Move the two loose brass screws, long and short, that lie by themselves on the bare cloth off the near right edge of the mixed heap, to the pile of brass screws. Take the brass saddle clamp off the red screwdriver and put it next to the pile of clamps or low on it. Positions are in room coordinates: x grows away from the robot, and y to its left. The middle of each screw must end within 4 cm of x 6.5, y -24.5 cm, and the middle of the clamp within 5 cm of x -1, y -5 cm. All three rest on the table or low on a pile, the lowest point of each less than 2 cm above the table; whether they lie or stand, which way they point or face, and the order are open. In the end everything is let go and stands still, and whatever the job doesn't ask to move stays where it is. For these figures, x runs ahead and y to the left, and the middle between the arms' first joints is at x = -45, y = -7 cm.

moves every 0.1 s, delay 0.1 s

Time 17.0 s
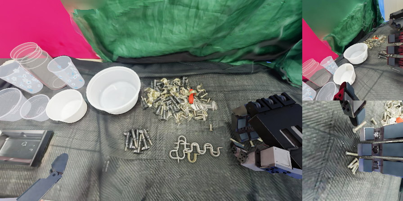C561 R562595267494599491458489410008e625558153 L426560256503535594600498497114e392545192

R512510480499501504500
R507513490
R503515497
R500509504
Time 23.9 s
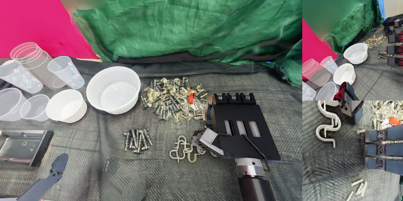C561 R542599279502600499431501427024e594541175 L426560256503535594600498497114e392545192

R506495504
R509499505499500502500
R506501503
hold
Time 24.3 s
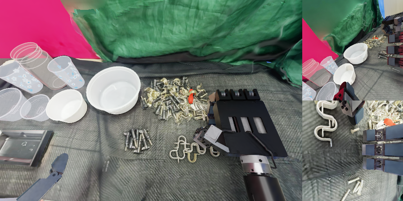C561 R544597281500600499432499427025e595543173 L426560256503535594600498497114e392545192

hold
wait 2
R500504498
R500508497499500499500
R500505498
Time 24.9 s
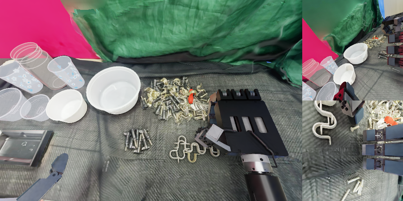C561 R545599281500600498431499427025e596543174 L426560256503535594600498497114e392545192

hold
hold
hold
hold
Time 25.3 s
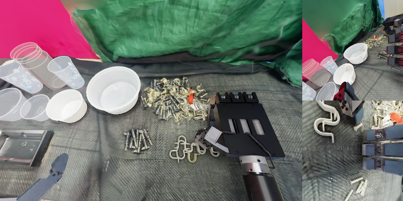C561 R545601280501600497431499427025e596543174 L426560256503535594600498497114e392545192

R500501500500500500492
R500502499500500500492
R500503499
R499503499
hold
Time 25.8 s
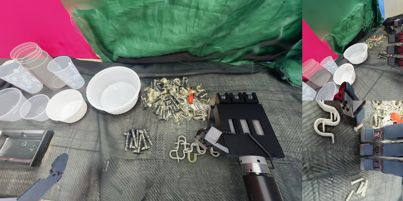C561 R545601280500600497431498428017e595543174 L426560256503535594600498497114e392545192

hold
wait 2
R500502500
R500504500
R500502500500500500494
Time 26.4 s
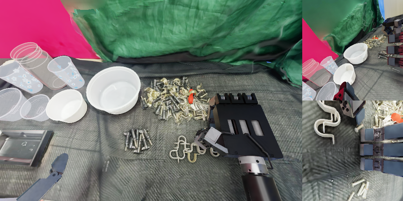C561 R544601280500600498431498428016e595543174 L426560256503535594600498497114e392545192

R500500500500500500494
hold
hold
hold
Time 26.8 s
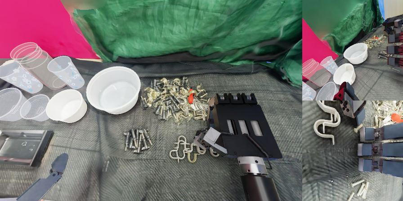C561 R544601280500600498431499428009e595543174 L426560256503535594600498497114e392545192

R500497500
R500493500
R500489500
R500487499
R500486499
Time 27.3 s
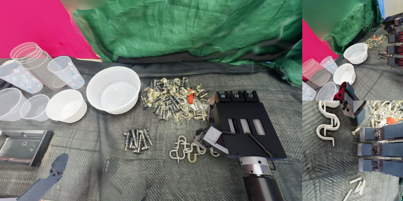C561 R543597279501600498432499427009e595543173 L426560256503535594600498497114e392545192

R500486500
R499492500
hold
hold
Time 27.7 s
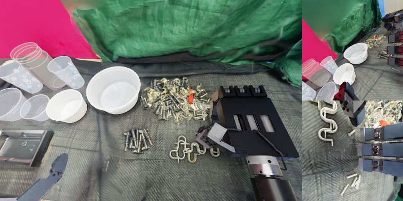C561 R543592280500600499432499427009e596544171 L426560256503535594600498497114e392545192

hold
R500507500497500500517
R500515500494500500517
R500514501497500500500
R500511501
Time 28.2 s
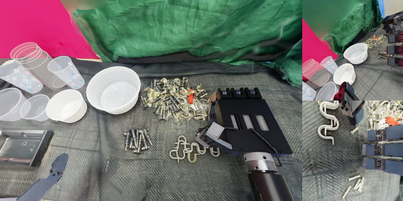C561 R544597280500600493431495428026e595543172 L426560256503535594600498497114e392545192

R501505500
hold
hold
hold
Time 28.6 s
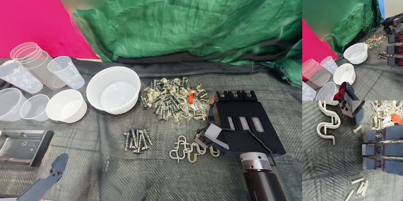C561 R544600279500600493431494428025e595543173 L426560256503535594600498497114e392545192

hold
R500501500
R500502500
R500503500500500500492
R500504500500500500492
R500504500
R500503500
R500501500500500500494
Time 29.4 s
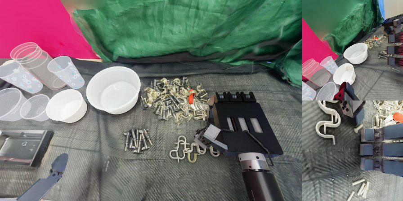C561 R544601280500600493431495428017e595543174 L426560256503535594600498497114e392545192

R500501500500500500494
hold
hold
hold
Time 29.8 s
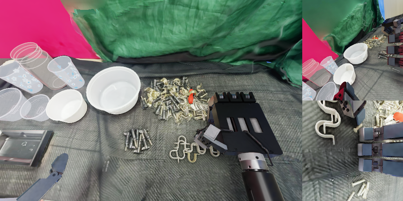C561 R544602280500600493431495428009e595543174 L426560256503535594600498497114e392545192

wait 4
R500499500
R500498500
R501495500
R502492500
R502489500
R502486500
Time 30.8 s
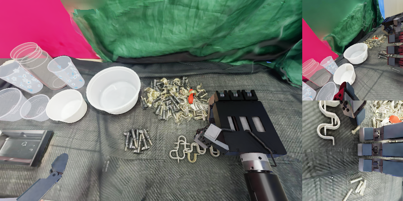C561 R544597279501600494432496427009e595543172 L426560256503535594600498497114e392545192

R502489500
R501492500
R500496500
hold
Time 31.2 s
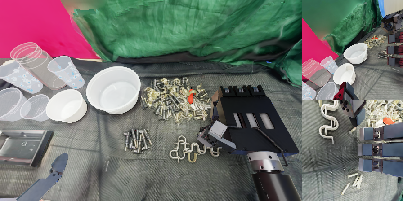C561 R545594280500600494432496427009e596544170 L426560256503535594600498497114e392545192

hold
hold
R499505497500497500517
R497511495500494501517
R499513497500497500500
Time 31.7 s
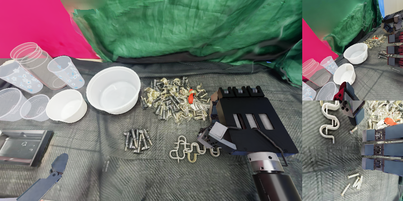C561 R544595279500600493434495425025e597545170 L426560256503535594600498497114e392545192

R501512499
R501508500500500500493
R500505501500500500493
R500503501
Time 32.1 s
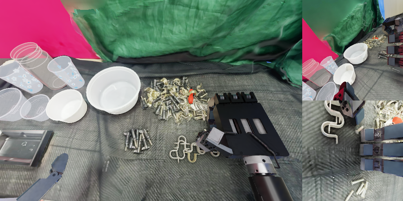C561 R544600278499600492435494424018e598546170 L426560256503535594600498497114e392545192

R500503500
R500502500
R500501500
R500501500500500500492
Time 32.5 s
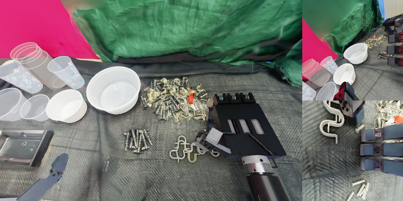C561 R544601278499600493435494424018e598546171 L426560256503535594600498497114e392545192

R500500500500500500492
hold
hold
hold
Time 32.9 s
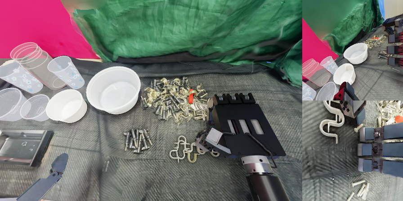C561 R544601278499600493435494424008e598546171 L426560256503535594600498497114e392545192

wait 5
R500500499497499502510
R501500498494499504510
R500500499497500503500
hold
hold
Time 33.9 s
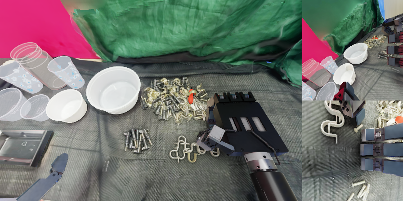C561 R544601278496599489436489424017e599546170 L426560256503535594600498497114e392545192

hold
hold
R501502500
R500503499
R500503499
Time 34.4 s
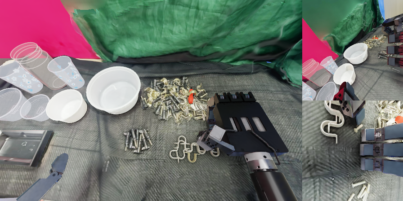C561 R544601278496599489436489424017e599546170 L426560256503535594600498497114e392545192

R501503499
R500501500500500500493
R500500500500500500493
hold
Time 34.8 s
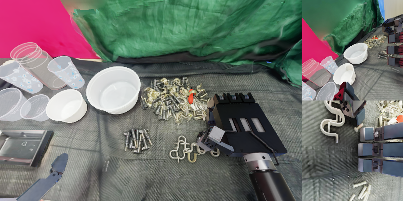C561 R544602278496599489436489424008e599546170 L426560256503535594600498497114e392545192

hold
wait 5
R500497500
R500494500
R501491500
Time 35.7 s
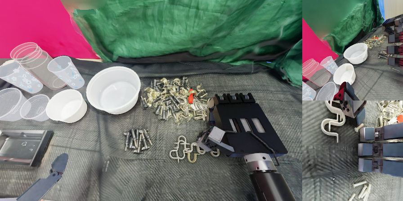C561 R544601278497599489436490424008e599547169 L426560256503535594600498497114e392545192

R501490500
R502490500
R502488500
R501493499
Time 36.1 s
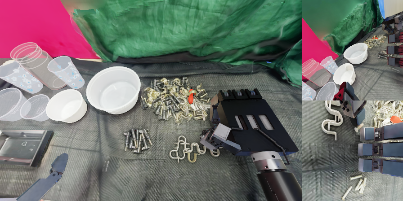C561 R546596278497599489435490424008e599547168 L426560256503535594600498497114e392545192

hold
hold
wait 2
R507500499500500499500
R515500498500499498500
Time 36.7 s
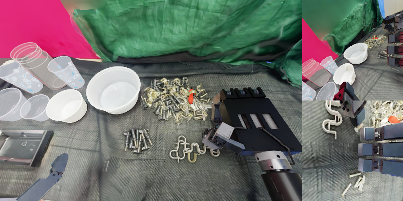C561 R546596278497599489436490424008e600548166 L426560256503535594600498497114e392545192

R528501495500499496500
R540502493500499494500
R544502492500499494500
R545501492500499494500
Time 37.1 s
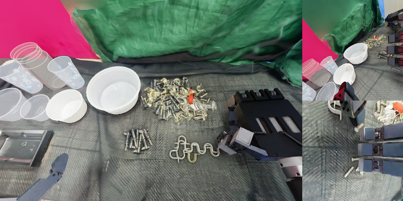C561 R561595274506599489437495423008e607552159 L426560256503535594600498497114e392545192

R544502492500498494500
R542502492500498495500e527510484
R529507495500499497500e523508492
R516513497500500498500
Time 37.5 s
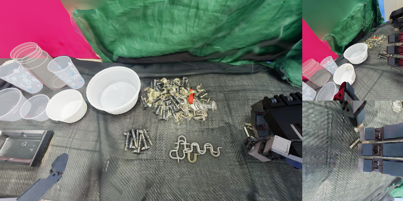C561 R578596272513599489438500422008e615556152 L426560256503535594600498497114e392545192

R507511499
R502509500
R500503500500500500510
R501498500500500500510
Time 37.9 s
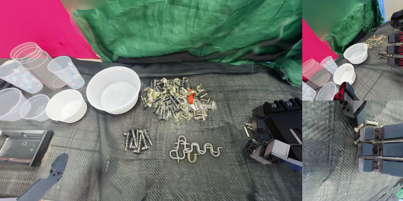C561 R580601271514598489438500422012e619557152 L426560256503535594600498497114e392545192

hold
hold
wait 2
R500493500
R500486500
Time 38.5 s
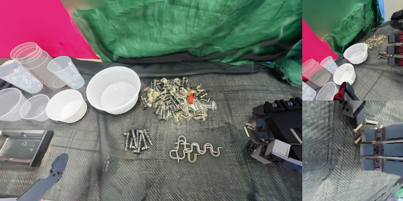C561 R580600271515598489438501422017e619557152 L426560256503535594600498497114e392545192

R495477504501498501518
R489471508501496502518
R476479519502493504500
R465488530503489505500
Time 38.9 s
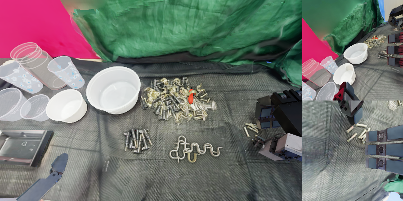C561 R577590274514599491441501419035e615556153 L426560256503535594600498497114e392545192

R462491536503487503500
R462494537503486503500
R462495539501486501500
R464496539500487499500
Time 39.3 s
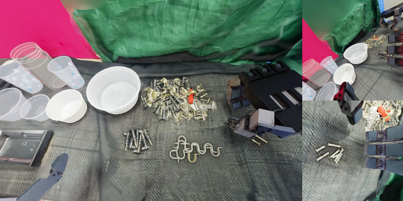C561 R559588291509599496461500408035e616552174 L426560256503535594600498497114e392545192

R462495538499487499500
R466496538498487496500
R473497531499491497500
R480499525500494498500
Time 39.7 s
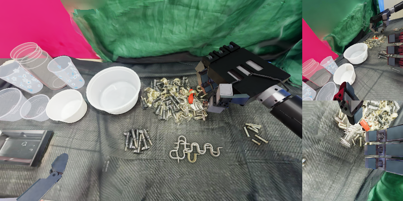C561 R543587304510599495477497403035e616543195 L426560256503535594600498497114e392545192

R488503519501497498500
R493506514502500497500
R495502507
hold
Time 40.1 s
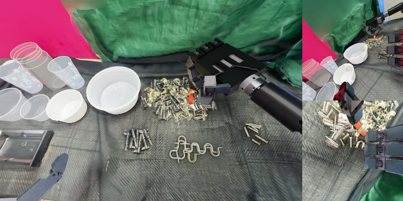C561 R539590311512599495480497402035e615534208 L426560256503535594600498497114e392545192

hold
hold
hold
R500503504499499501500
R500506508499499502500
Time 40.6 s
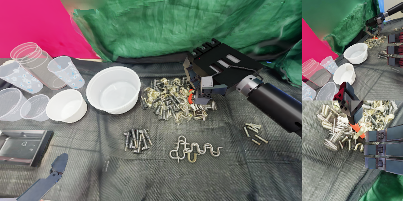C561 R537590311511599494481497402035e613532208 L426560256503535594600498497114e392545192

R502506508
R502507505
R500507502
R500506501
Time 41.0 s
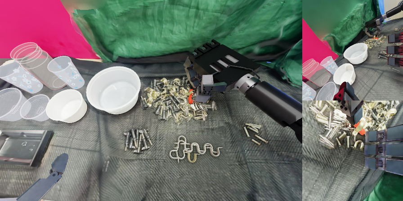C561 R539593314510599494481496402035e610529210 L426560256503535594600498497114e392545192

R500503500
hold
hold
hold
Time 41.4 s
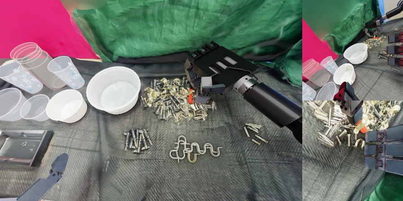C561 R539594314511599494481497402035e608528209 L426560256503535594600498497114e392545192

R498501499500499501494
R497501499500499501494
R497501500
R496500499
R498500499
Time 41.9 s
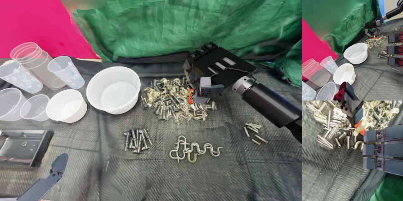C561 R538595314510599494482496402028e605527209 L426560256503535594600498497114e392545192

hold
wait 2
R500500500500500500496
hold
hold
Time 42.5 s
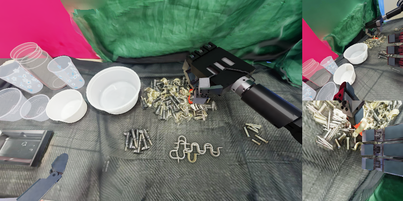C561 R537595313510599495482497402023e605526209 L426560256503535594600498497114e392545192

hold
hold
R500500500500500500495
R500500500500500500495
hold
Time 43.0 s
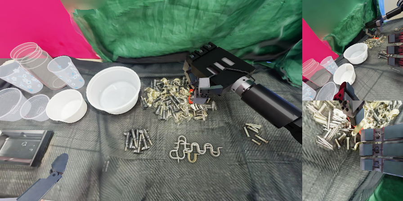C561 R537595313510599495482497402017e605526209 L426560256503535594600498497114e392545192

hold
hold
R500500500500500500494
R500500500500500500494
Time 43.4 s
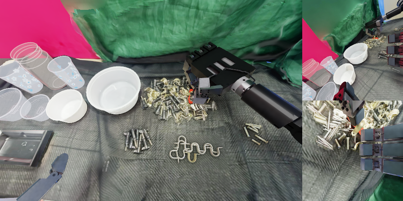C561 R537595313510599495482497402011e605526209 L426560256503535594600498497114e392545192

hold
hold
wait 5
R500497500
R501493501
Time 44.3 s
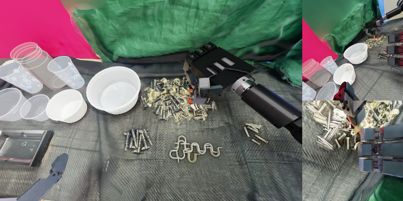C561 R537594313513599496483498402011e606527209 L426560256503535594600498497114e392545192

R501489500
R502489498
R502489497
R501487497
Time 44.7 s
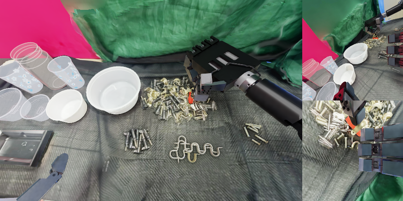C561 R537589313512599496482498402011e612530210 L426560256503535594600498497114e392545192

R500493498
hold
hold
hold
